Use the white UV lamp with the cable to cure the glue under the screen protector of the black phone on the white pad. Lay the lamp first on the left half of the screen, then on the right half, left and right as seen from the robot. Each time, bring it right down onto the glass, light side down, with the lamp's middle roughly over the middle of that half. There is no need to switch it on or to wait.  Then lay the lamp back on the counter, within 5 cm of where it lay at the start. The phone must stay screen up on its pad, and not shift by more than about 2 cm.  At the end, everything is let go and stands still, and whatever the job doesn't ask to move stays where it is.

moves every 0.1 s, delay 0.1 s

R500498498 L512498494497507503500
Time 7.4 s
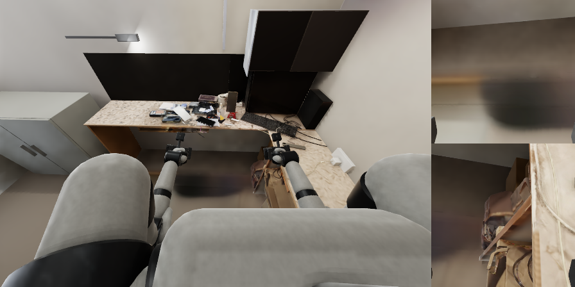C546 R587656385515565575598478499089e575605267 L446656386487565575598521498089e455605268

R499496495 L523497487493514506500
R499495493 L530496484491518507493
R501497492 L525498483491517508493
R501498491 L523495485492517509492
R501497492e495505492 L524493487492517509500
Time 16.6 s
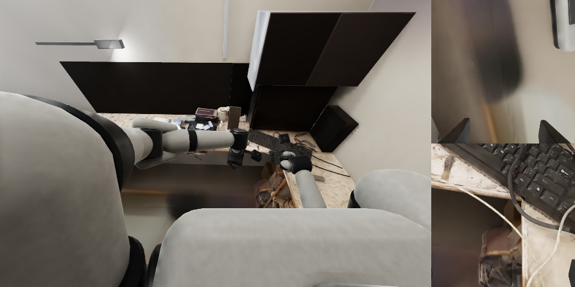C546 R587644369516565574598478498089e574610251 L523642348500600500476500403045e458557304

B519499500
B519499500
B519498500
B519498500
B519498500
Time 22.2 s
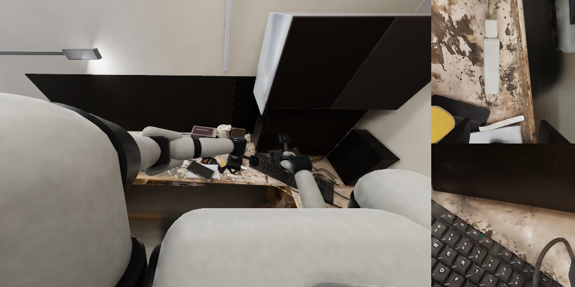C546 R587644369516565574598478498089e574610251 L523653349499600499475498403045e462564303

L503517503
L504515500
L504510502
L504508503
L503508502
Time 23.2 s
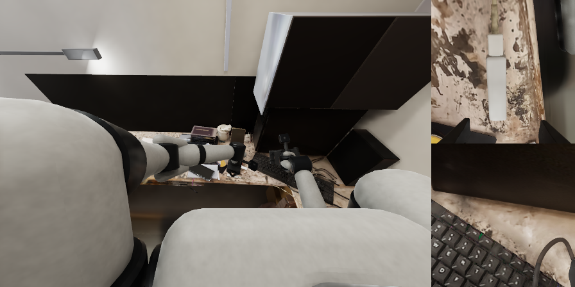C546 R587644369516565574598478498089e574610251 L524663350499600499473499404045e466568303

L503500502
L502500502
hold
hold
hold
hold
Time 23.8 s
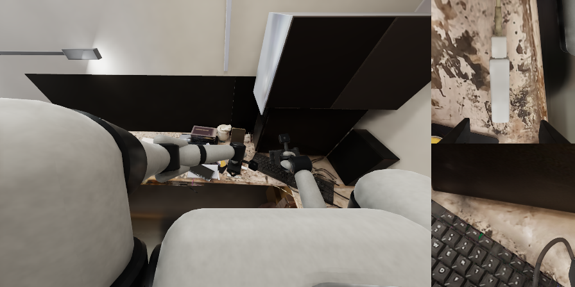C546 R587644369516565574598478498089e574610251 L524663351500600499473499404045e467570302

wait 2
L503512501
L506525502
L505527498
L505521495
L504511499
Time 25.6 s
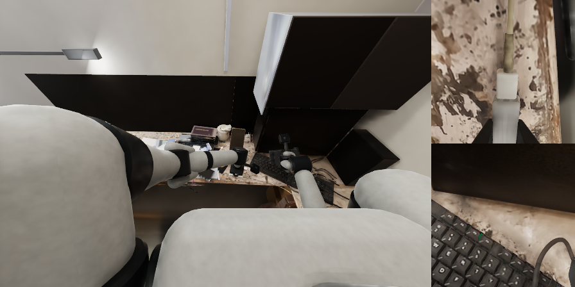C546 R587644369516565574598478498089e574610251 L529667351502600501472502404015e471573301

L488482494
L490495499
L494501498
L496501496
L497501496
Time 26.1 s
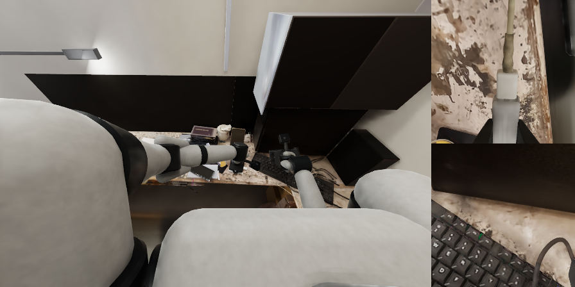C546 R587644369516565574598478498089e574610251 L527662351501600502473502404015e467569302

L498502496
L499501497
hold
hold
hold
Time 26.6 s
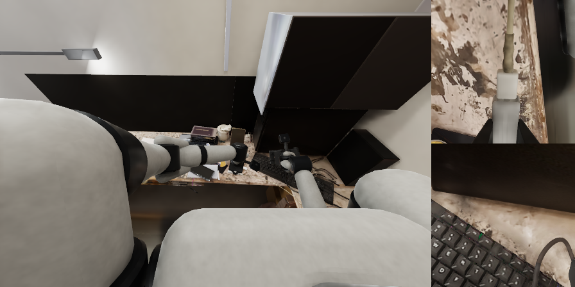C546 R587644369516565574598478498089e574610251 L526662350500600501473501404015e466569302

L485500495
L471500490
L463502492
L461501501
L463498506
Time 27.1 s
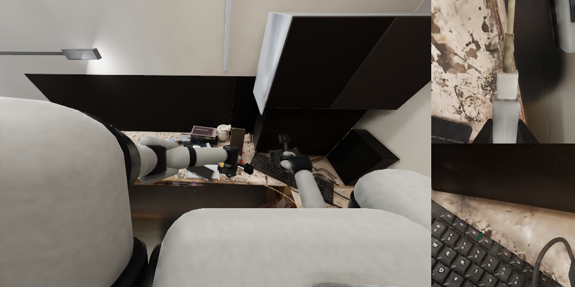C546 R587644369516565574598478498089e574610251 L516663345500600498473498404015e457568300

L466498508
L466498512
L467499515
L469497518
L468497522
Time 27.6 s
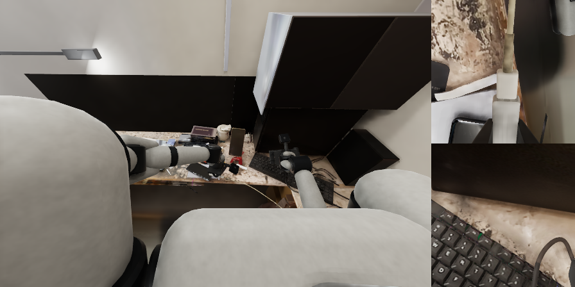C546 R587644369516565574598478498089e574610251 L499664347499600498472498404015e447564298

L467498523
L468498522
L468498521
L468498521
L469498520
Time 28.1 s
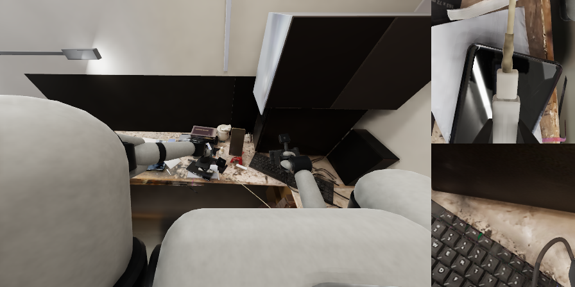C546 R587644369516565574598478498089e574610251 L484664356501600499473499404015e443562297

L472502517
L479505514
L483506511
L488506508
L492505506
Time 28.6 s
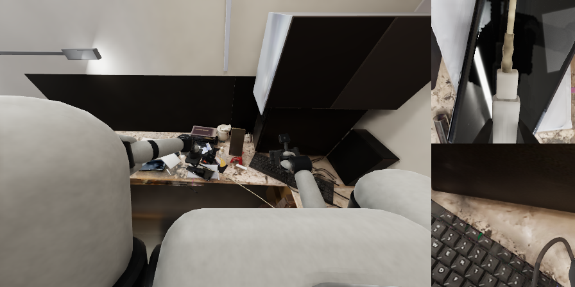C546 R587644369516565574598478498089e574610251 L471665363499600500474499403015e442561296

L495503506
L499504505
L501507503
L503507502
L504506502
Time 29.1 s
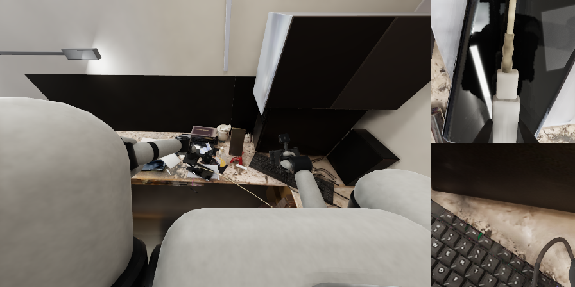C546 R587644369516565574598478498089e574610251 L468668364499600499474499403015e443563297

L503504503
L503501504
L503499504
L503498504
L502498504
L502498504
L503499504
L503499504
L502498503
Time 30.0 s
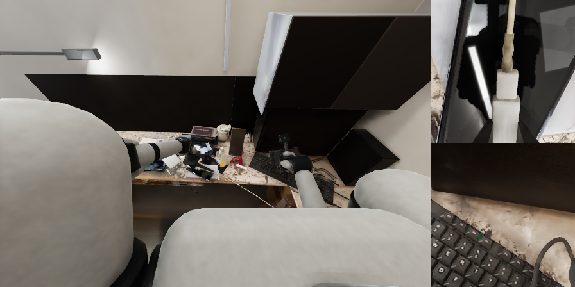C546 R587644369516565574598478498089e574610251 L468669364499600499474498403015e443564297

L502499502
hold
hold
hold
L499498500
L500497500
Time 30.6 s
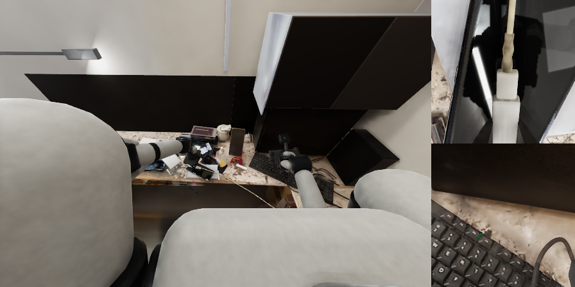C546 R587644369516565574598478498089e574610251 L469669364499600500473500404015e443564297

L500492499
L500488499
L510488494
L520493485
L528497480
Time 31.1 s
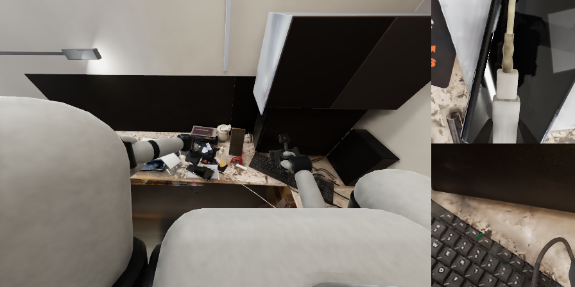C546 R587644369516565574598478498089e574610251 L474664364499600502473502404015e442562296

L523503482
L518506486
L516507488
L516508488
L513507490
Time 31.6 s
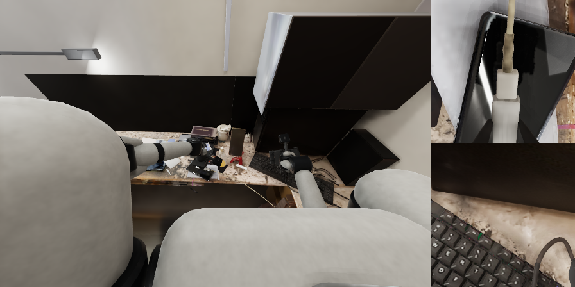C546 R587644369516565574598478498089e574610251 L483666358499600501473501404015e443563296

L510505492
L506506495
L503508496
L500509497
L498508497
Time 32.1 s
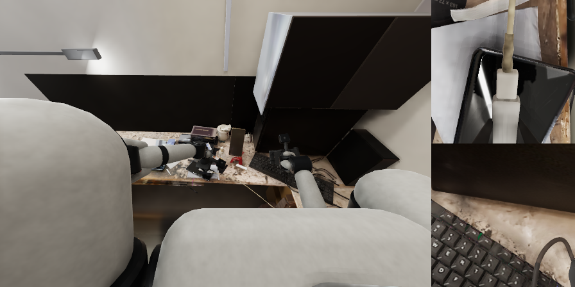C546 R587644369516565574598478498089e574610251 L485668356500600500473500404015e444565296

L500507497
L502503498
L501501498
hold
hold
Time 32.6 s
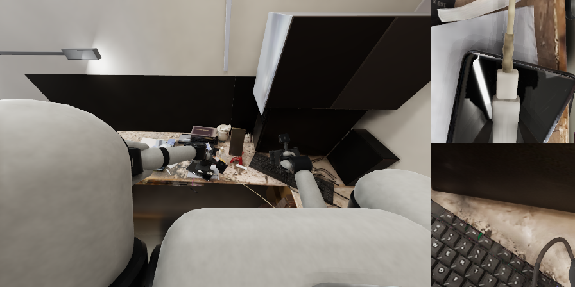C546 R587644369516565574598478498089e574610251 L485670356499600500473500404015e445566296

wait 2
L500498499
L500496499
L500492499
L499488500
L509486494
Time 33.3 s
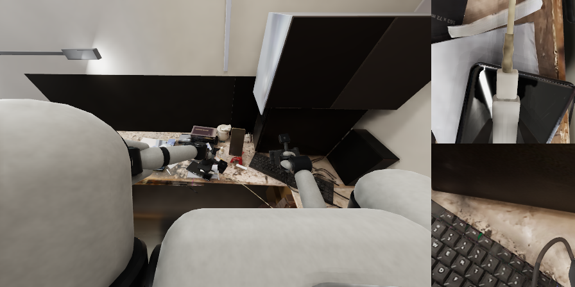C546 R587644369516565574598478498089e574610251 L488668356501600501472501404015e445566296

L521487486
L522492484
L525496485
L528498485
L531500484
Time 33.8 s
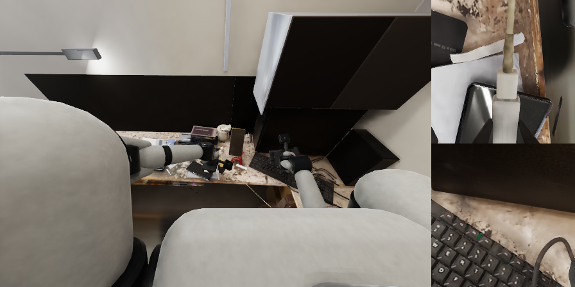C546 R587644369516565574598478498089e574610251 L495663352499600502474501404015e445564297

L535500487499502499490
L535501489498502500490
L533502490498503500490
L533502497
L533503501499502501490
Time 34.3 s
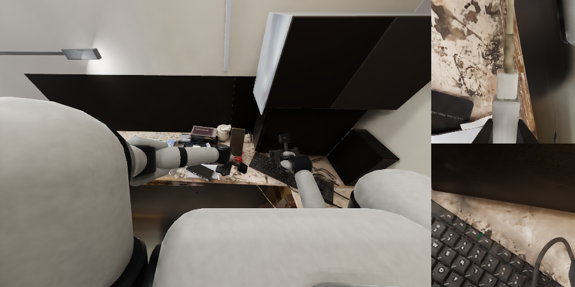C546 R587644369516565574598478498089e574610251 L512663348501600501470501404015e454567299

L531502502
L526507505499502500490
L516513508
L512515507
L511512504498501500490
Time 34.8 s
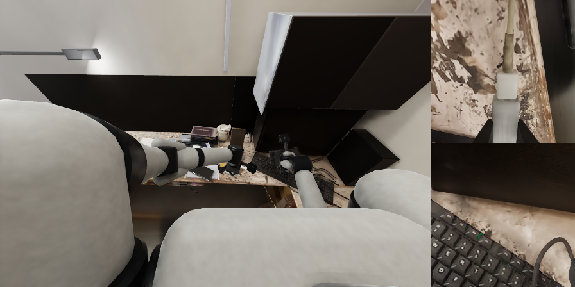C546 R587644369516565574598478498089e574610251 L523667351499600501468501405015e466571301

L510507501
L505506499
L501508499
L499510498
L500509498
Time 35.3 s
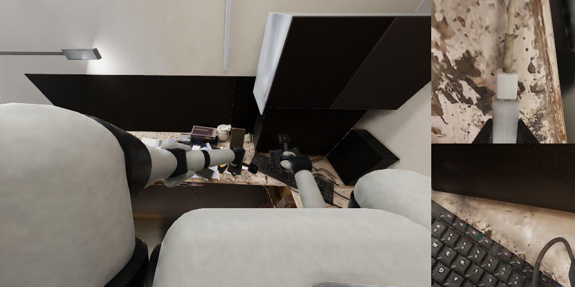C546 R587644369516565574598478498089e574610251 L525671352499600500467500405015e471573301

L501508499
L501508500
L502506500
L501503500
hold
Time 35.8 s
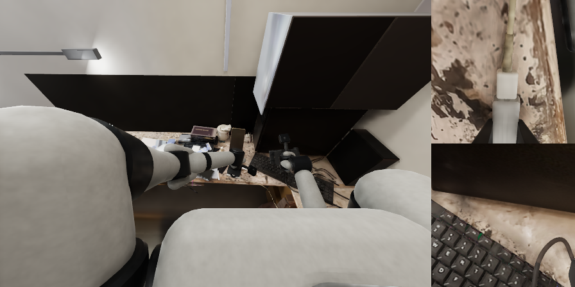C546 R587644369516565574598478498089e574610251 L525674352499600499467499406015e472574301

hold
hold
hold
L501499500501500500518
L501499500500500500518
L500497499500500500526
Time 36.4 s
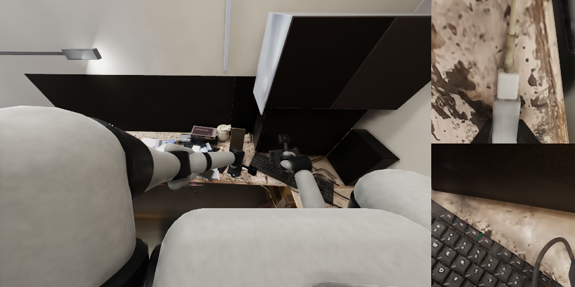C546 R587644369516565574598478498089e574610251 L526674352500600500467500406023e472574301

L499495499500500500512
L499486498500500500512
L497479499500500501507
L494471495499499502518
L494465489498499501515
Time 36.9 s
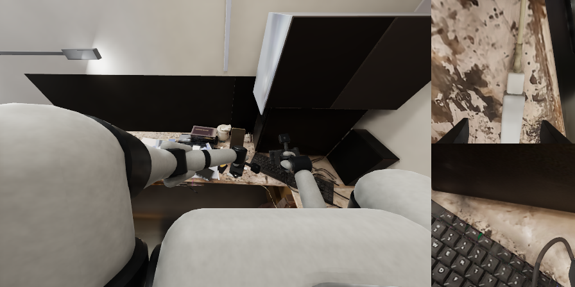C546 R587644369516565574598478498089e574610251 L529667352502600502466502406050e469572301

L495463482499500501522
L492465479499499502515
L492482484498499502508
L493495494
L493502497
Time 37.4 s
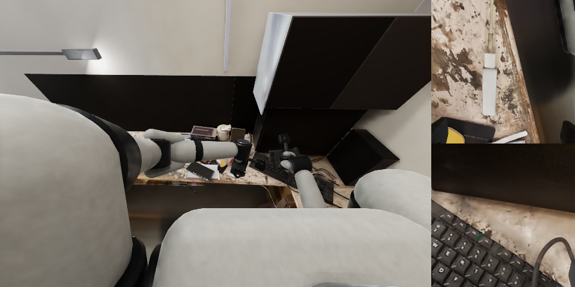C546 R587644369516565574598478498089e574610251 L529651346502600502466502406074e461565303

L495502496
L496502496
L496502496
L497502497
L497501498
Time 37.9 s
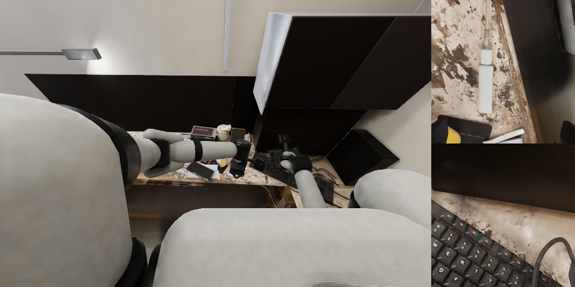C546 R587644369516565574598478498089e574610251 L528652345501600501466501406074e461564303

hold
hold
hold
hold
hold
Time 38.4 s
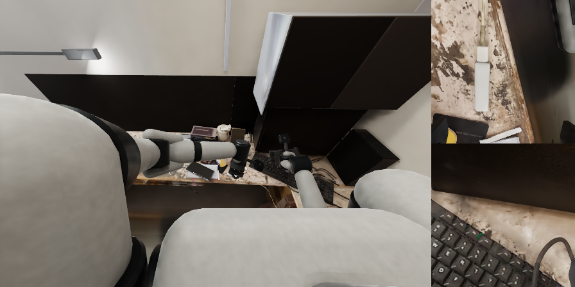C546 R587644369516565574598478498089e574610251 L527652345500600500467500406074e461564303

hold
hold
hold
hold
hold
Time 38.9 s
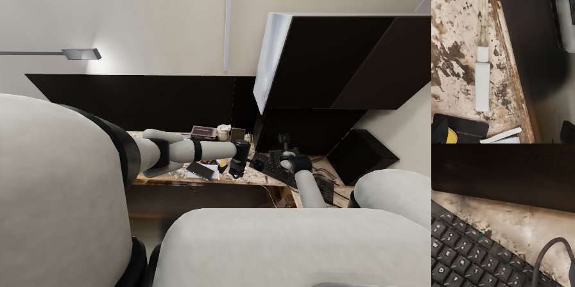C546 R587644369516565574598478498089e574610251 L527652345500600500467500406074e461564303

hold
hold
hold
hold
hold
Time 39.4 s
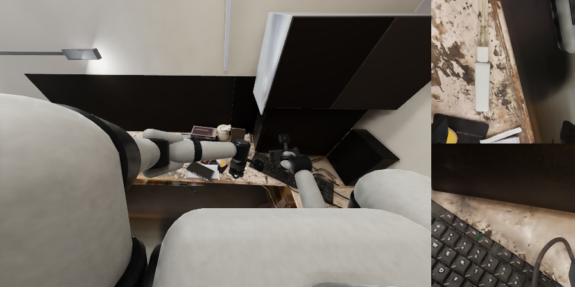C546 R587644369516565574598478498089e574610251 L527652345500600500467500406074e461564303

done
